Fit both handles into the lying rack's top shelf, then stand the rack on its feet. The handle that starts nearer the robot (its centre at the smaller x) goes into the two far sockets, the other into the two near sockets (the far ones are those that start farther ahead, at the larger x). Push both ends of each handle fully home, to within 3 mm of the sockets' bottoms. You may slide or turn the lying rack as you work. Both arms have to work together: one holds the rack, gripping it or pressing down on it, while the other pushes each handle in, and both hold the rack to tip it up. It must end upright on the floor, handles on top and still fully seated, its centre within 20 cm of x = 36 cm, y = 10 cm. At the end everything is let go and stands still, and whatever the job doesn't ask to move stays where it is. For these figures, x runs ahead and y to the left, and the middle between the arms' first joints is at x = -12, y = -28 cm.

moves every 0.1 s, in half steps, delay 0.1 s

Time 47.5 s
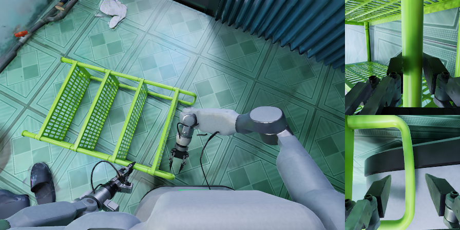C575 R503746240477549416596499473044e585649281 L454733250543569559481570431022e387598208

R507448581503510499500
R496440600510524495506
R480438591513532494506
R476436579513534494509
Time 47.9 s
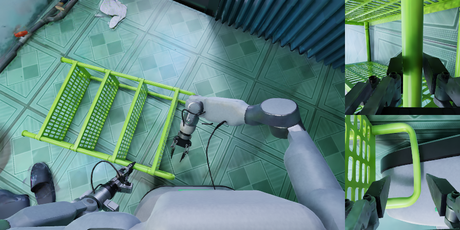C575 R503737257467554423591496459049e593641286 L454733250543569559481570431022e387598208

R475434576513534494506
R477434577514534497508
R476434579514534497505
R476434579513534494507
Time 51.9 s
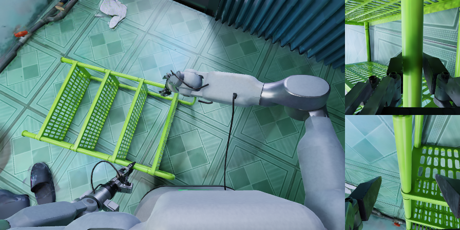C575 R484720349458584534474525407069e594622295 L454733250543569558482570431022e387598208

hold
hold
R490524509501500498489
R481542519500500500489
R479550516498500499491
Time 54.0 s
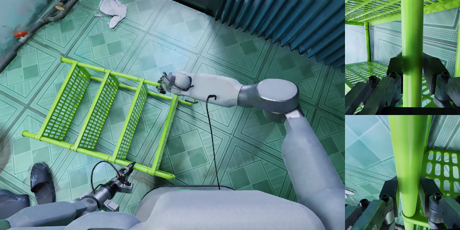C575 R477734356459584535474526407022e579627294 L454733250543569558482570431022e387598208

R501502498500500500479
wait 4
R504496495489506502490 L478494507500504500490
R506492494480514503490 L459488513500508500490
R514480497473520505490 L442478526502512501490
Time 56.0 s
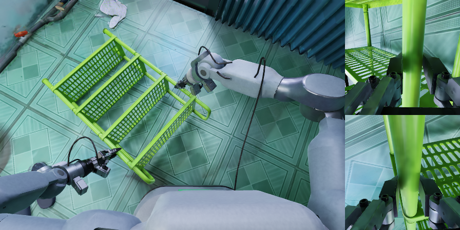C575 R505723349458590513432478430022e605619293 L438721267557570543459570441022e390578223

R568480493497516501490 L524480551510512497490
R564482493496514501490 L524480551508510496490
R561478494497514503490e547456487 L525480554508510496490
R563474495496516505490e550448486 L529478555510510497490
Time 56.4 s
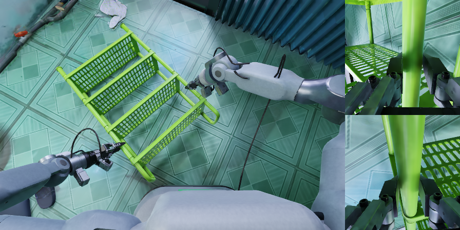C575 R520721347459590515425476439023e617614289 L444719273562568539455572446022e389580222

R566478494497514503490 L532478554510510497490e496514494
R565480491494516506490 L534476555511508493490
R564478487490518509490 L538474554514506490490
R558476487490516511490e551470470 L534474553515504488490
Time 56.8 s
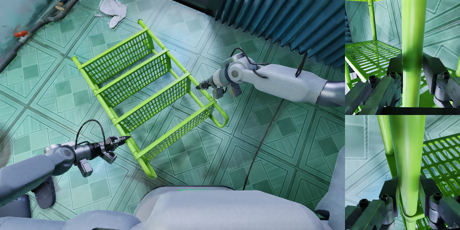C575 R534718345458589516419471449023e628607285 L450716280567564537454575453022e389584219

R553470483488516515490e550466467 L532468552514504486490
R556468480488518517490 L534464555514504484490
R543474481490516516490 L526466552515502486490
R536474477489516519490 L524466545515496488490
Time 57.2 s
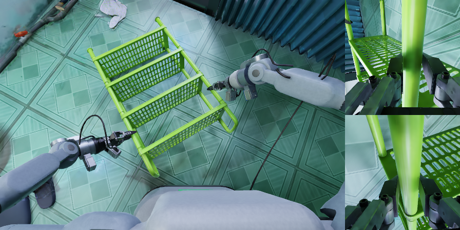C575 R548714341452587515416459464023e640602275 L458712287575555538460583461022e387594211

R537470467484518526490e547482453 L529464538515494488490
R543468462483518530490e549480447 L537462532515494488490
R541468462484516528490 L540460529514494486490
R535466462485518529490 L540458525514492486490
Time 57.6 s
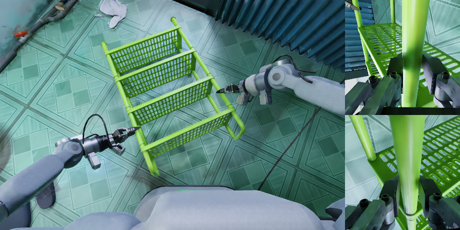C575 R557711335441580513420444478022e649601267 L463709290576548543465587464022e387599207

R531466460485518531490 L539458522513492488490
R528466459487518531490 L536460517510490489490
R524464462487518531490 L535458515510486491490
R517462466489520532490 L531456513506482494490
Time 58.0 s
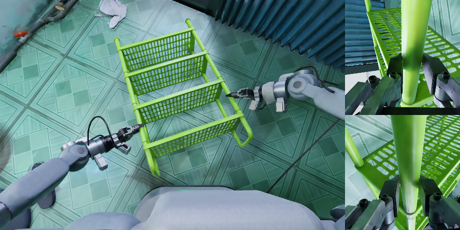C575 R566705328428568515431428495023e657600254 L468704293575541552473591468022e387600207

R513460471489520532490 L530456511506482496490
R506456477487520531490e515490465 L523454513505482493490
R500454483487518531490e511490474 L518450515505480493490
R490434492484516528490 L508432518497488490490
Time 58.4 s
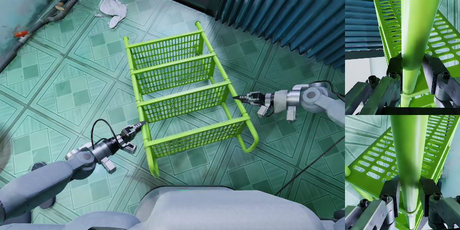C575 R571699323418553522448415511022e662600244 L471698296567538564479592466023e388590215

R484416496480516527490 L505414515490496488490
R475396499477514522490 L496398518488500487490e550356597
R470388502475512521490 L493390514486500486490
R464380504478512520490 L485390518483500483490
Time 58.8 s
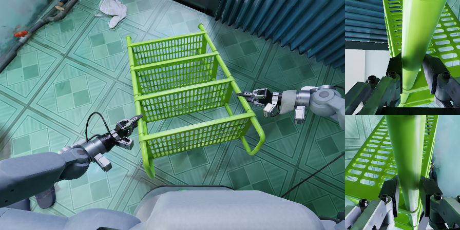C575 R569682322413543525467413535023e664597237 L468680299567540563490589455023e396566231

R462382505478514520490 L482388521485498478490
R454386509479514518490 L471396534485494476490
R448394515478514515490 L463402544485494476490
R442402513478512513490 L453406549487492476490
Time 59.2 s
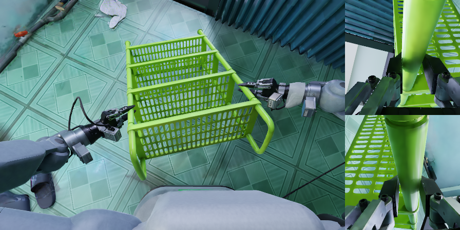C575 R562662325412538529483419556023e666594232 L463661303571537560507581442023e405547231

R440406513480512514490e501502498 L449410548487492476490
R442414507483510513490e499504502 L456422535489490473490e380668185
R463446502493502508490 L471442521497494480490e386678215
R469448504493502508490 L480436520494494468490e414706254
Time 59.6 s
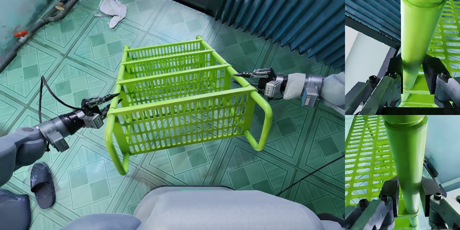C575 R553651326412536530492426567023e666593231 L453651308570535562518575437022e403547216

R466440511486508510490 L479420524493490459490e447684317
R455428512485510512490 L471412521491488454490e473644367
R446426508486506510490 L462406518490492450490e485630401
R437420503484500509490 L450406514493494453490e493602436
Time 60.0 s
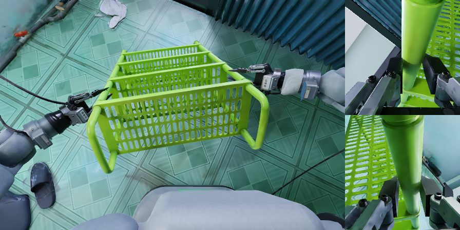C575 R547643326411535530501435576023e665592234 L447641310571526566538565434023e395568187

R429424485483496507490 L437412503498494459490
R425428471481494506490e491498531 L431424492498494465490
R431442454483496505490e494504517 L437448475495496477490
R444456450489498502490 L447466470494496487490
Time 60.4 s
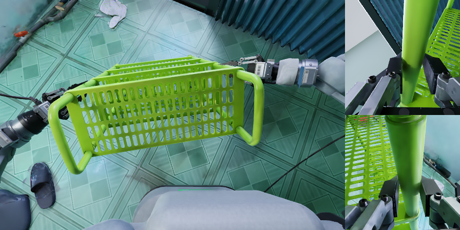C575 R535632324410536525503449586023e663590239 L436627308574509567556547432023e395581178

R455466454493498502490 L459476472494498494490e514520462
R464470464495498502490 L467480480496498494490e510532465
R476476479 L478480490
R477478481497498501490 L481484493499498496490
